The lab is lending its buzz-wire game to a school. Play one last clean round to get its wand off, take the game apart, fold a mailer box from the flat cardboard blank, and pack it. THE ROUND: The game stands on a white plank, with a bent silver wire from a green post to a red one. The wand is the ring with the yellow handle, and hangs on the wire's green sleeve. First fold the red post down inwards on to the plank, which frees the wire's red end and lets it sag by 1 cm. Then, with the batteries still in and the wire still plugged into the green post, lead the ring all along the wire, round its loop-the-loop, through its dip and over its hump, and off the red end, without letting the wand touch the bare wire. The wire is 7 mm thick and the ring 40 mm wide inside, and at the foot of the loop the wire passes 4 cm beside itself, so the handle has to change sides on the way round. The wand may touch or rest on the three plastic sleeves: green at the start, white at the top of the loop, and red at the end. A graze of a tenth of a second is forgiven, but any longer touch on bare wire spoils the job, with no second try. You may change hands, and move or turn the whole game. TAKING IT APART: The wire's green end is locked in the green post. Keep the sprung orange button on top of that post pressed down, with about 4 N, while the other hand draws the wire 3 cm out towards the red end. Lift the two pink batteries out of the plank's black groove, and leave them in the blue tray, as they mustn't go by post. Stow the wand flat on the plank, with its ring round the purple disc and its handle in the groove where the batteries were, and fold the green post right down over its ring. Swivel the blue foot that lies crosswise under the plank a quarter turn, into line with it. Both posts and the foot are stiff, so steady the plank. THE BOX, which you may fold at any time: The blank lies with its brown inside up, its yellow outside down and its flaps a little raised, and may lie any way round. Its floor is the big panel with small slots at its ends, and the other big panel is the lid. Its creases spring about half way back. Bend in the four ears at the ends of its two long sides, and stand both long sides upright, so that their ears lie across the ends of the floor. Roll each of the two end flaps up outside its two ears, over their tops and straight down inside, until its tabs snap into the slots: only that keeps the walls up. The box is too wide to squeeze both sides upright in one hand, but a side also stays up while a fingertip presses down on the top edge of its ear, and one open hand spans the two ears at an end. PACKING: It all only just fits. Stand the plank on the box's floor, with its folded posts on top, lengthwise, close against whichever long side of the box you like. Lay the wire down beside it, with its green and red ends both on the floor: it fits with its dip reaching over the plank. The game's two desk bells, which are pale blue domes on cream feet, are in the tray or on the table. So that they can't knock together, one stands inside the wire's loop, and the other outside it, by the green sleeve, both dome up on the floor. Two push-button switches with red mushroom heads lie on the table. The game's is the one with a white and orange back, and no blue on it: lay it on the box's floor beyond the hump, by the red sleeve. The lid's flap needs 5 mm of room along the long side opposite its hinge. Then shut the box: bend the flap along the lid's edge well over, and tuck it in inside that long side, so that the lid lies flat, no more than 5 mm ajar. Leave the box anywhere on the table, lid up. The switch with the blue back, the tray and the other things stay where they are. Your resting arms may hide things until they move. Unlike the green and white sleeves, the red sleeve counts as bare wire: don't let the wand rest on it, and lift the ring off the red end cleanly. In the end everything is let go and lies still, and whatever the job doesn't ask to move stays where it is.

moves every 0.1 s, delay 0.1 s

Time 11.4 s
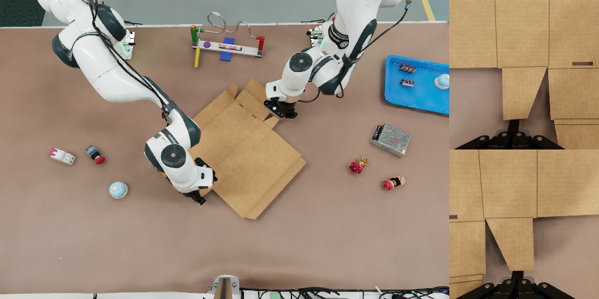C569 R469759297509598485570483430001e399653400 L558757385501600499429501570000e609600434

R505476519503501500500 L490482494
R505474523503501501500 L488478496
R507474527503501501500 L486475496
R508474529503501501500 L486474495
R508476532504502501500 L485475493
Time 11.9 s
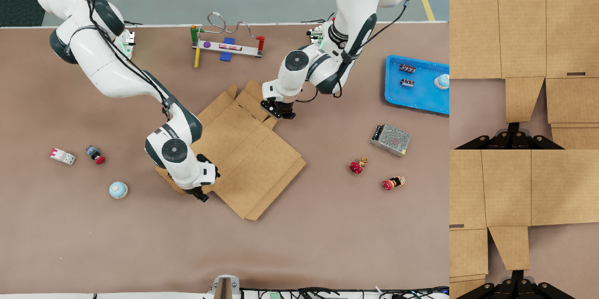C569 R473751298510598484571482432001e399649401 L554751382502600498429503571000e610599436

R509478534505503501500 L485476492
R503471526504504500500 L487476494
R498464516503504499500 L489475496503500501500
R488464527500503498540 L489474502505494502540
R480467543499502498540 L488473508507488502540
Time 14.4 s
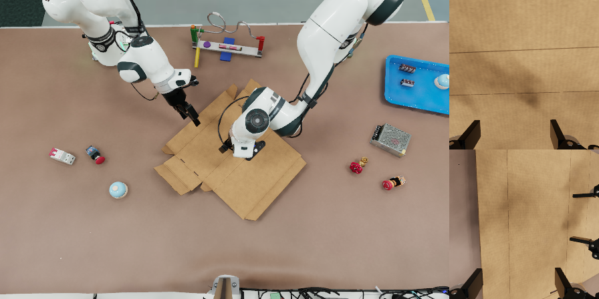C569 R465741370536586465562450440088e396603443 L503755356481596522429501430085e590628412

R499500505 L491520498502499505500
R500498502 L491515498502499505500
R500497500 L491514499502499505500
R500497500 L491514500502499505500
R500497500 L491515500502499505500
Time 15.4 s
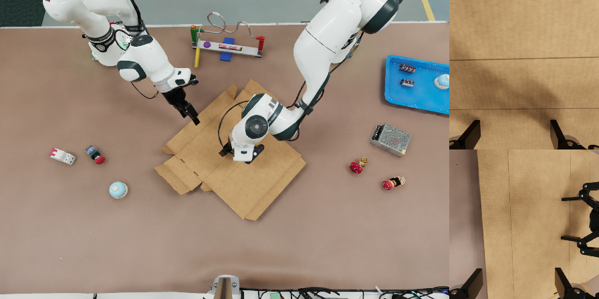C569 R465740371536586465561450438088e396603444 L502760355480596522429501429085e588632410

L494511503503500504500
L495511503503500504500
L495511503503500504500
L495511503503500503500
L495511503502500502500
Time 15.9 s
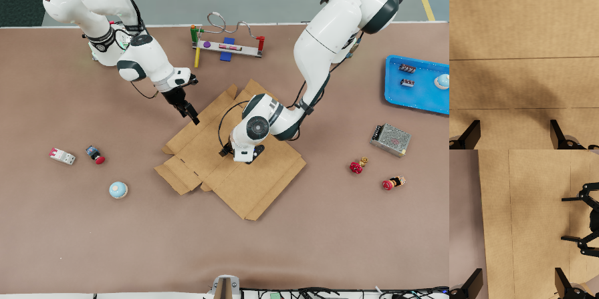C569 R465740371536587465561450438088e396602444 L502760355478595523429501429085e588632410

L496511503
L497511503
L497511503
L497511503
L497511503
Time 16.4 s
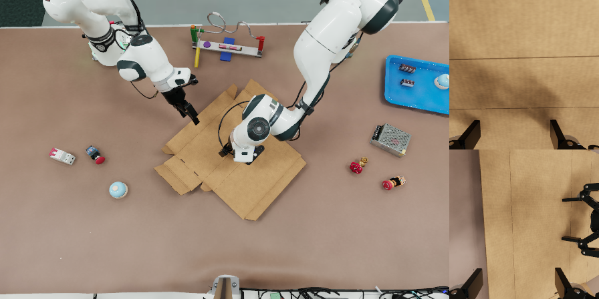C569 R465741371536587465561450439088e396603444 L502760355478595523429501429085e588632409

R500512496 L497511503
R499522493499499500500 L497511503
R499529490 L497511503
R501534490 L497511503
R505534491 L498511503
R508530491 L498511503
R510525491 L498511503
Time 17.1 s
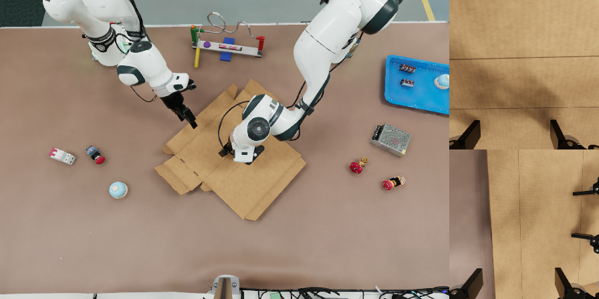C569 R462747370535587465562451439088e400606441 L502760355478595523429501429085e588632409

R510521492 L498511503
R510519493 L498511503
R509516495 L498511503
R508516496 L498511503
R506516498 L498511503
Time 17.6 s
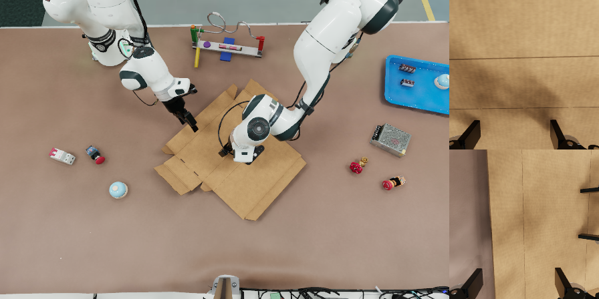C569 R462752368535587465562451439088e405609439 L502760355478595523429501429085e588632409

R506515499 L498511503
R506513498e511512493 L498511503
R507511498e509510493 L498511503
R507510500 L498511503
R506510502 L498511503
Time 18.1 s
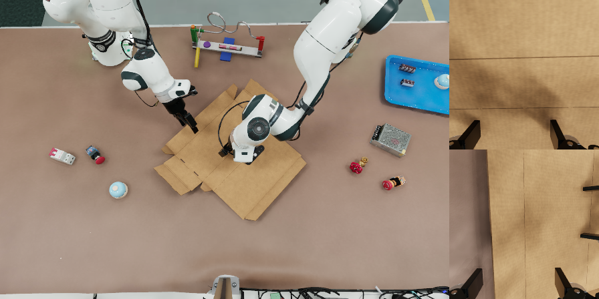C569 R463753368535587464562450439088e406611438 L502760355478595523429501429085e588632409

R504510501 L498511503
R503508500 L498511503
R503506499 L498511503
R504503498 L498511503
R504501497 L498511503
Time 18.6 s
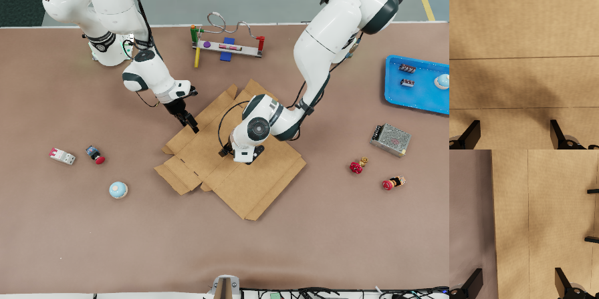C569 R463756369536587465562450439088e407612437 L502760355478595523429501429085e588632409

R504499498 L498511503
R502498499 L498511503
L498511503
L498511503
L498511503
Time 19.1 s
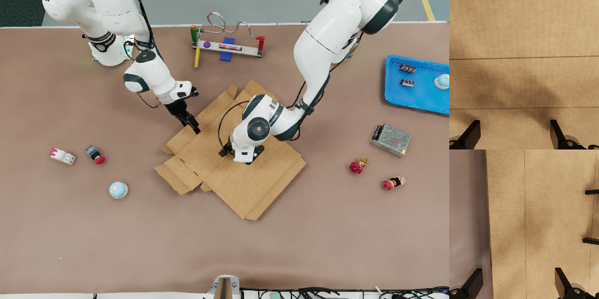C569 R464756368536586465562449440088e408613436 L502760355478595523429501429085e588632409

R503502496501500501500 L498511503
R507504491 L498511503
R510499488 L498511503
R511493487 L498511503
R510489489 L498511503
R509486491 L498511503
R509482491 L498511503
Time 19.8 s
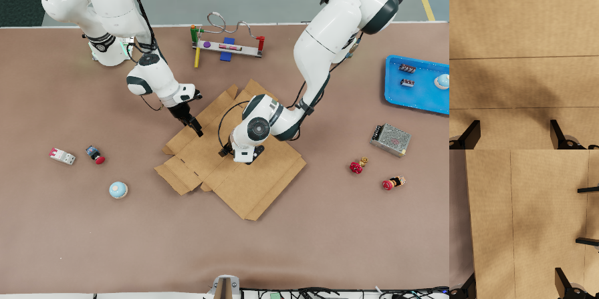C569 R468755364535587465562450439088e406613434 L502760355477595523429501429085e588632409

R510478489 L498511503
R511477488501500501500 L498511503
R511478487501500502500 L498511503
R511486488504500505500 L498511503
R510494488507501507500 L498511503
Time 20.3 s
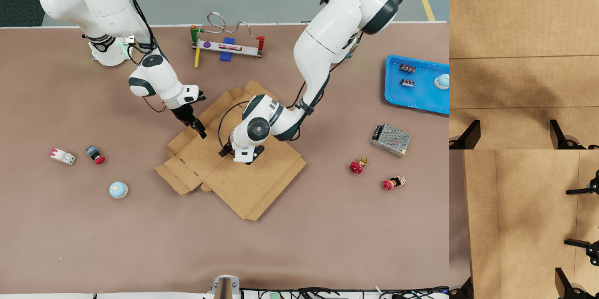C569 R471752361534588467564453439089e401612431 L502760355477595523429501429085e588632409

R509497489510501509500 L498511503
R508497489510500510500 L498511503
R508497489511499511500 L498511503
R508499490511499511500 L498511503
R510503491512499511500 L498511503
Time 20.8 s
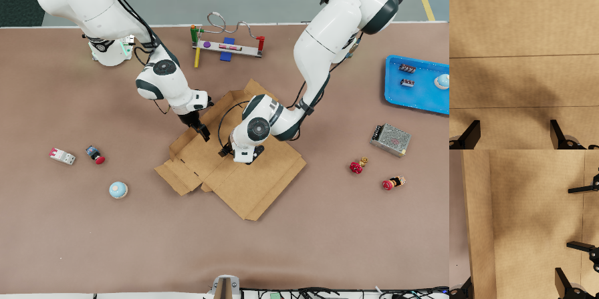C569 R473751359521596481568472433089e393612424 L501760355477595523429501429085e588632409

R511505491511500511500 L498512503
R512506491511500511500 L498512504
R514507492511500511500 L498512504
R507502495509500509460 L498512504
R500497499507500507460 L498512503
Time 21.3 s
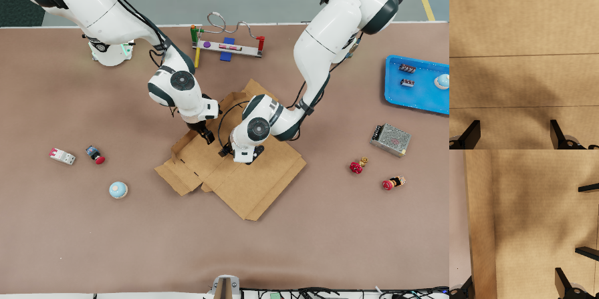C569 R474753359506600495572492431088e394616420 L501760355477595523429501429085e588632409

R495495503504500505460 L498512503
R493494505503501503460 L498511503
R492494504501501501461 L498511504
R490493505501501501467 L498511504
R492493504500500501482 L498511504
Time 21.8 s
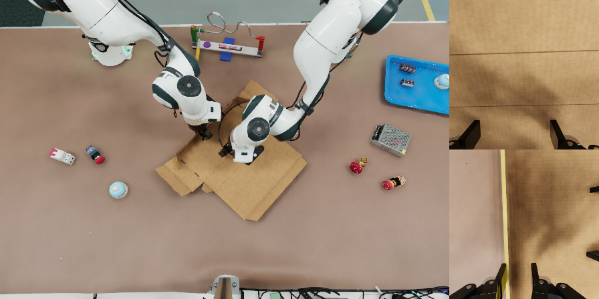C569 R472753361501600501572500430025e394617419 L501760355477595523429501429085e588632409

R493492503 L498511504
R492492504 L498511504
R490492506 L498511504
R489492506 L498511504
R489493506 L498511504
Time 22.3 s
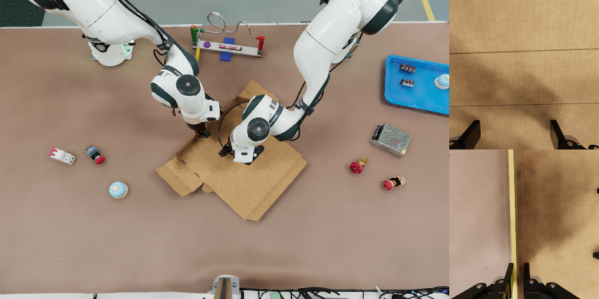C569 R470753363500600501572501431015e394616420 L501760355477595523429501429085e588632409

R490494505499501501500 L498511504
R491494503 L498511504
R492494502 L498511504
R493494501 L498511504
R493494501 L498511504
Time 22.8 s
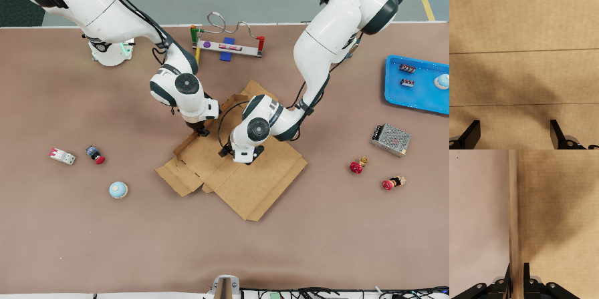C569 R469753364500600502572501431015e393615421 L501760355477595523429501429085e588632409

R493494501 L498511504
R495494500 L498511504
R496496499 L498511504
R498498499 L498511504
L498511504
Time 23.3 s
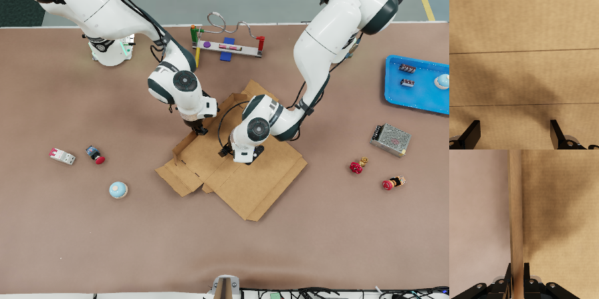C569 R467751365499600501572501430015e392614422 L501760355477595523429501429085e588632409

R501501499 L498511504
R502502499 L498511504
R502502499 L498511504
R502502499 L498511504
R502502499 L498511504
R502502499 L498511504
R502502499 L498511504
R502502499 L498511504
R502502499 L498511504
R502502499 L498511504
R502502499 L498511504
R502502499 L499511504
R502502499 L498511504
R501502499 L498511504
R501502499 L498511504
R501502499 L498511504
L498511504
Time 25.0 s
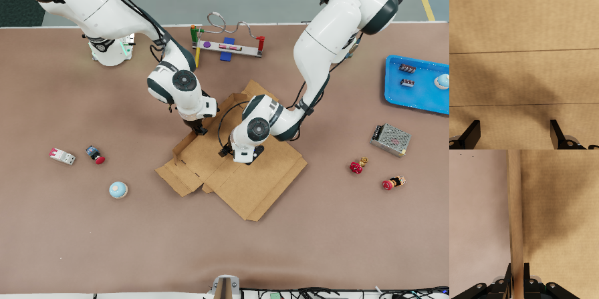C569 R467751365500600501571501430015e392614422 L501760355477595523429501429085e588632409

L498511504
L498511504
R501499498 L498511504
R501499498 L498511504
R501499499500499500486 L498511504
R500499499500499500486 L498511504
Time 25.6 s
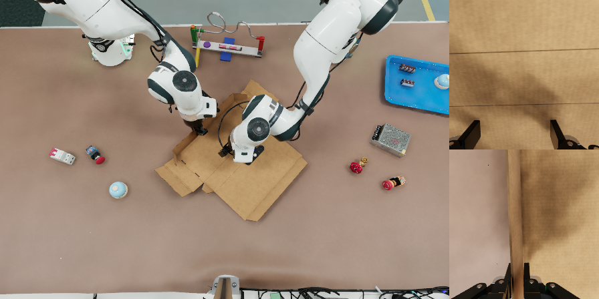C569 R468751364500600501571501430015e392614422 L501760355477595523429501429085e588632409

R500499500500499500486 L498511504
L499511503
L499511503
L499511503
L499511503
L499511503
L499511503
L499511503
L499511503
L499511503
L499511503
L499511503
L499511503
L499511503
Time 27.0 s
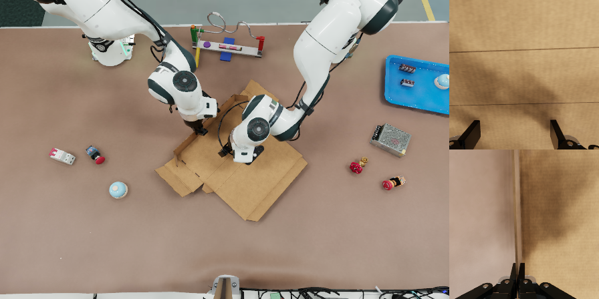C569 R468751364500600500572500430004e392614422 L501760355477595523429501429085e588632409

L499511503
L499511503
L499511503
L499511503
L499511503
L499511503
L499511503
L499511503
L499511503
L499511503
L499511503
L499511503
L499511503
L499511503
L499511503
L499511503
L499511503
R501506499 L499511503
R502512497499501500497 L499511503
R501514499 L500509506503500501500
R499516500500501500497 L501507508504500501500
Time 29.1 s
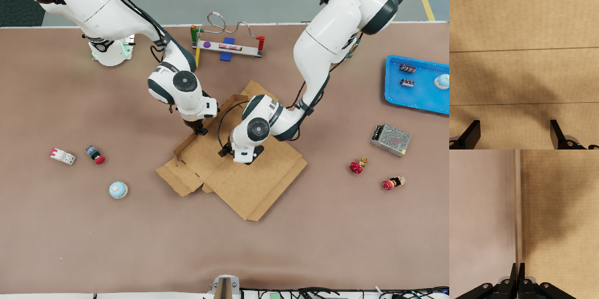C569 R468751364500600501572501431004e392614422 L501760355477594524430501429085e588632409

R499515500 L508488510503500501500
R499515500 L514470513
R499515501 L523454515502502500500
R500515501500503500497 L530438516500503499500
R500514501500505500497 L537438521498512499500
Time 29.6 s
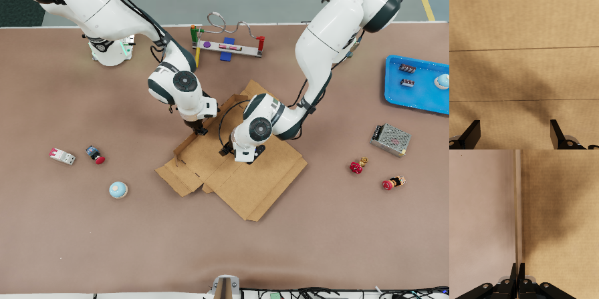C569 R468751364500600501572501431004e392614422 L503755356477594525429501430085e590628411

R500514501500507500497 L541445526496521499500
R500514501500509500497 L543462529492532500500
R500514501500510500497 L544478528488539500500
R499515501500509500497 L547488528487544498500
R499515500500508500497 L548492528486547498500
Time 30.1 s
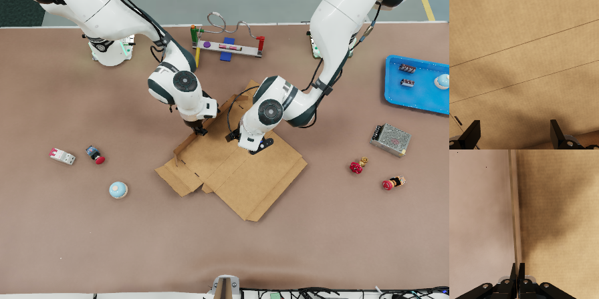C569 R468751364500600500568500427004e392614422 L514743362484596524408495461085e597616419

R499515500500507500497 L548491527486548498500
R499515501500506500497 L549490527485548498500
R499515501500505500497 L550489526485548498500
R498515501500505500497 L551488526484549498500
R498515501500504500497 L552487527485549498500
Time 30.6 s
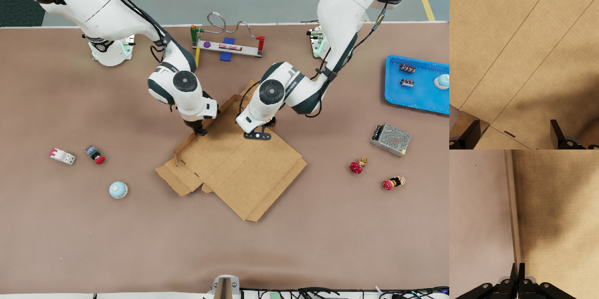C569 R468751364500600500567500426004e392614422 L528743370496599515403493521085e601608426

R498515501500504500497 L552487527485549498500
R498515501500504500497 L548499525487542498500
R498515501500504500497 L543511522488535499500
R498515501500504500497 L532510516491522499500
R498515501500504500497 L521506511494513499500
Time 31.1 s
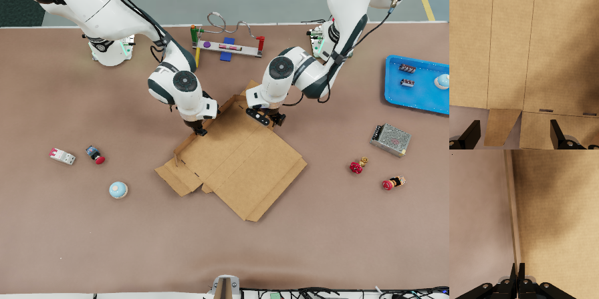C569 R468751364500600500567500425004e392614422 L541746377500600503424498565085e606602433

R498515501500504500497 L514497505496507499500
R498515501500504500497 L510492501496504499500
R498515501500504500497 L509491500496503499500
R498515501500504500497 L509491500496503499500
R498515501500504500497 L508491501497502499500
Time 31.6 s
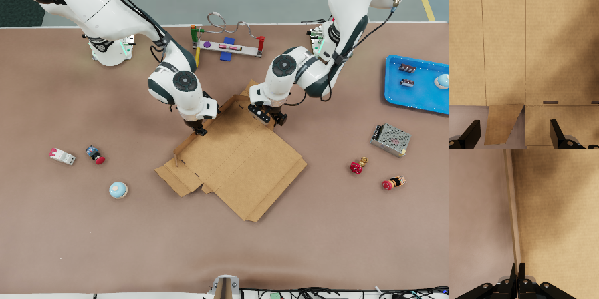C569 R468751364500600500567500425004e392614422 L542747378500600501428499569085e607601434

R498515501500504500497 L507493502
R498515501500504500497 L504496502
R498515501500504500497 L502499501
R498515501500504500497
R498515501500504500497 L498502500
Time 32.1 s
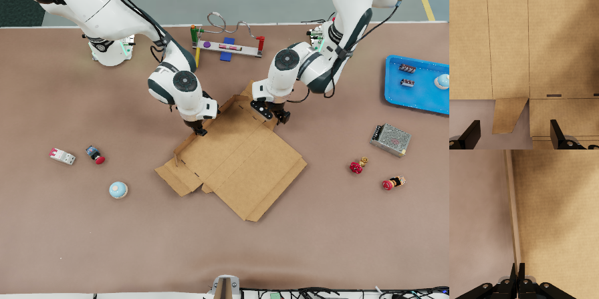C569 R468751364500600500567500425004e392614422 L545745379501600499429501570085e608599437

R498515501500504500497 L498502499
R498515501500504500497 L497502499
R498515501500504500497 L497502499
R498515501500504500497 L498502499
R498515501500504500497 L498502499
R498515501500504500497 L498502499
R498515501500504500497 L498502499
R498515501500504500497 L498502499
R498515501500504500497 L498502499
R498515501500504500497 L498502499
R498515501500504500497 L498501499
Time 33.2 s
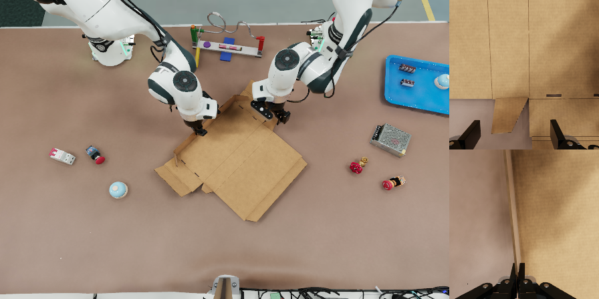C569 R468751364500600500566500425004e392614422 L545745379501600500428501570085e608600436

R498515501500504500497 L498501498
R498515501500504500497 L498500499
R498515501500504500497
R498515501500504500497
R498515501500504500497
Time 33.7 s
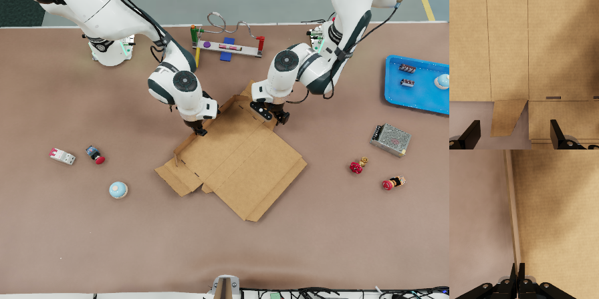C569 R468751364500600500566500425004e392614422 L544746378500600500428501570085e608600435

R498515501500504500497
R498515501500504500497 L502506501
R498515501500504500497 L503512502
R498515501500504500497 L503516503
R498515501500504500497 L504518502
R498515501500504500497 L504516502
R498515501500504500497 L505514501
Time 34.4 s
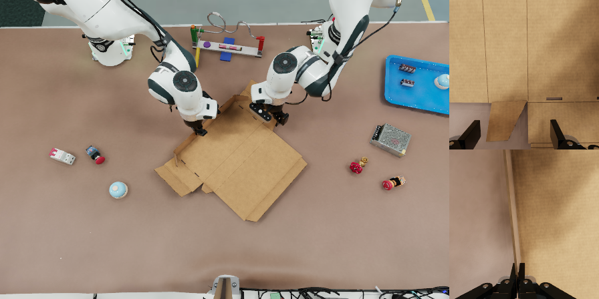C569 R468751364500600500566500425004e392614422 L544749379501600500428501570085e607601433

R498515501500504500497 L504509501
R498515501500504500497 L504508500
R498515501500504500497 L504508500
R498515501500504500497 L505508500
R498515501500504500497 L504507500
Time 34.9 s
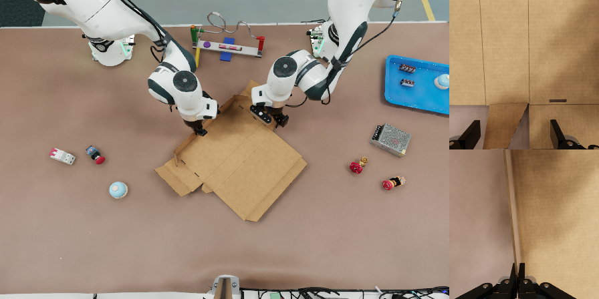C569 R468751364500600500566500425004e392614422 L545753379501600500428500570085e606603431

R498515501500504500497 L504505500
R498515501500504500497 L503502500
R498515501500504500497 L503501500
R498515501500504500497 L503500500
R498515501500504500497 L503500501
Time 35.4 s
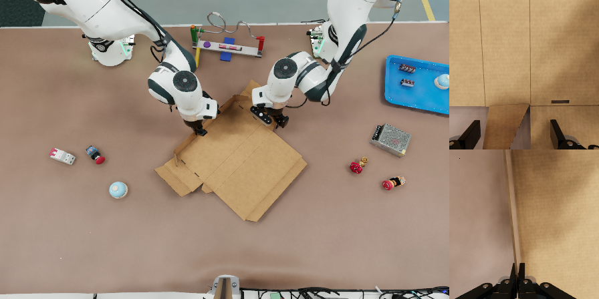C569 R468751364500600500566500425004e392614422 L545754379501600500428500570085e606604430

R498515501500504500497 L502500501
R498515501500504500497 L502500502
R498515501500504500497 L502499502
R498515501500504500497 L502499502
R498515501500504500497 L502499501
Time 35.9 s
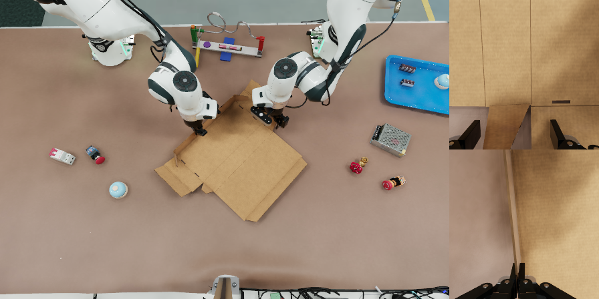C569 R468751364500600500566500425004e392614422 L545755379501600500428500570085e606604430

R498515501500504500497 L502498500
R498515501500504500497 L501498500
R498515501500504500497 L501498500
R498515501500504500497 L501498500
R498515501500504500497 L501498500
R498515501500504500497 L501498500
R498515501500504500497 L501498500
R498515501500504500497
R498515501500504500497
R498515501500504500497
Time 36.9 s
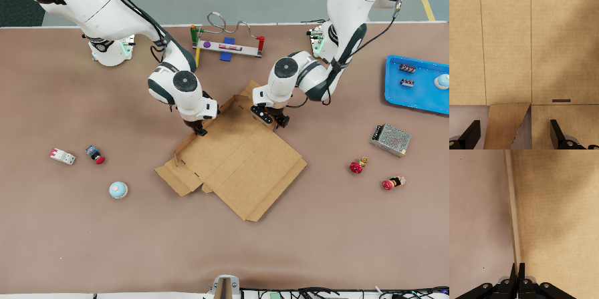C569 R468751364500600500566500425004e392614422 L546754379501600500428501570085e606603430

R498515501500504500497
R498515501500504500497
R498515501500504500497 L496500504
R498515501500504500497 L492499509500500499500
R498515501500504500497 L489498512
R498515501500504500497 L487497515
R498515501500504500497 L488496516500499499500
R499515501500504500497 L489495517
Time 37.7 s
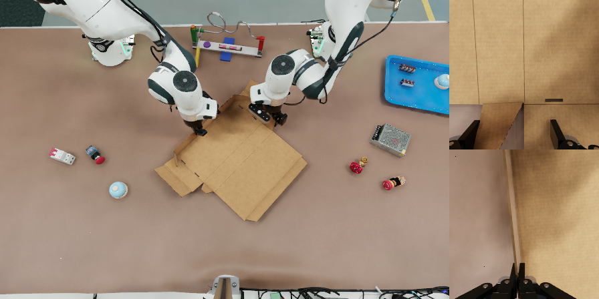C569 R468751364500600500566500425004e392614422 L544754381501600499428502569085e605603432

R499515501500504500497 L488492518
R499515501500504500497 L487490519
R499515501500504500497 L486489520
R499515501500504500497 L484488522
R499515500500504500497 L483489522
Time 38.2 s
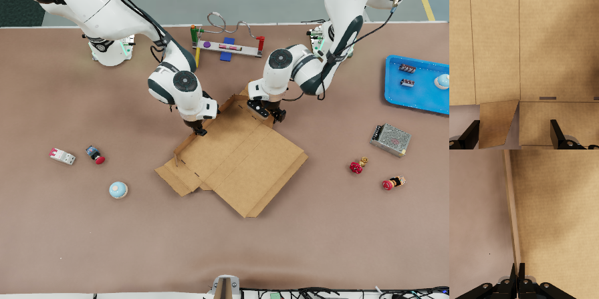C569 R468751364500600500566500425004e392614422 L542751383501600497427503569085e605601434

R499515500500504500497 L482489523503499500500
R499515500500504500497 L482491522503499500500
R499515500500504500497 L482493521504499500500
R499515500500504500497 L483496520504499501500
R499515500500504500497 L484498519504499501500
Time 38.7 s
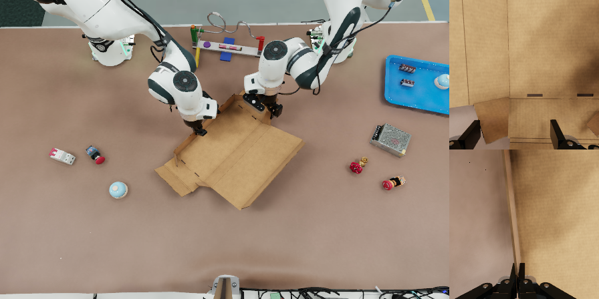C569 R468751364500600500566500425004e392614422 L538747387502600496428504569085e605600438

R499515500500504500497 L484501518504500501500
R499515500500504500497 L483503518504500501500
R499515500500504500497 L482504519504500501500
R499515500500504500497 L481505519504500501500
R499515500500504500497 L480506520504500501500
